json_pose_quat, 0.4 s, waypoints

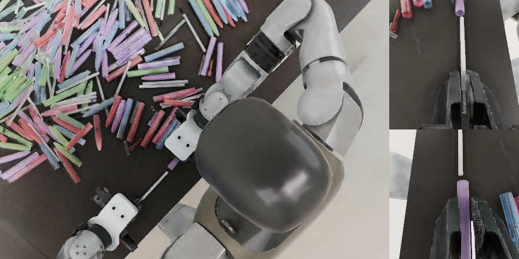R 142 40 12, -3 71 -70, 100 5 0, 10. L 135 147 14, 3 -76 -65, -100 -5 1, 5. Camera 38 99 1057, 12 -11 -99, -70 -71 0
{"right": {"position": [0.142, 0.040, 0.012], "rotation": [0.280, -0.635, -0.668, -0.269], "gripper": 0.010}, "left": {"position": [0.135, 0.147, 0.014], "rotation": [0.294, 0.658, -0.624, 0.301], "gripper": 0.005}}

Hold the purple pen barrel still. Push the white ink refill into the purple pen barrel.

{"right": {"position": [0.142, 0.040, 0.013], "rotation": [0.280, -0.637, -0.667, -0.266], "gripper": 0.003}, "left": {"position": [0.136, 0.140, 0.015], "rotation": [0.292, 0.662, -0.621, 0.300], "gripper": 0.000}}
